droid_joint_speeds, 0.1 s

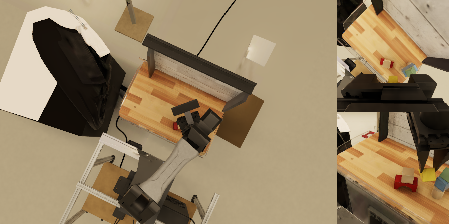R joints -16 95 80 -65 -14 -61, 304 -87 116, 22 18 -96, 72 -70 3, 26. Camera 243 -15 1251, 9 4 -100, 43 -90 0

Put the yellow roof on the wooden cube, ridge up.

[0.36, 0.05, -0.01, 0.16, 0.13, 0.67, 1.00]
